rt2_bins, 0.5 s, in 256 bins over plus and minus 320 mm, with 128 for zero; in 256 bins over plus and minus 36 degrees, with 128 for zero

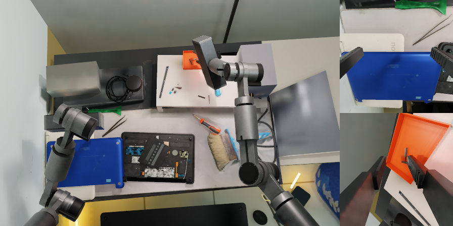R 674 -118 123, 53 19 -83, -78 -29 -56, 30. L 444 280 127, 11 5 -99, 0 -100 -5, 92. Camera 159 8 1310, 26 -1 -97, -7 -100 0

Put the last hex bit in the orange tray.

0 129 128 134 126 126 131 172 128 128 128 128 128 128 0
